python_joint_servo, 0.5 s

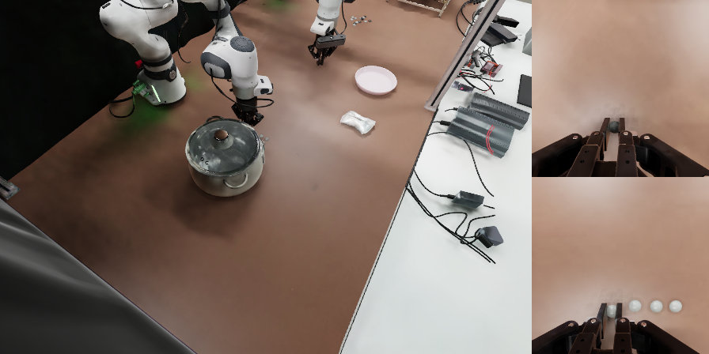R joints -19 12 17 -155 -12 166 -81, 400 -514 24, 0 0 -100, 100 -3 0, 15. L joints -34 48 -19 -88 20 133 -14, 466 -2 28, 1 0 -100, -74 -68 -1, 15. Camera 857 -1143 855, -28 47 -84, 85 52 0
right.servo_j([-0.338, 0.203, 0.304, -2.707, -0.202, 2.896, -1.411])
right.gripper.move(0.015)
left.servo_j([-0.596, 0.837, -0.335, -1.544, 0.355, 2.322, -0.237])
left.gripper.move(0.015)

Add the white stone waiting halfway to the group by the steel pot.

right.servo_j([-0.326, 0.209, 0.300, -2.698, -0.215, 2.894, -1.382])
right.gripper.move(0.000)
left.servo_j([-0.593, 0.854, -0.341, -1.514, 0.350, 2.300, -0.206])
left.gripper.move(0.000)
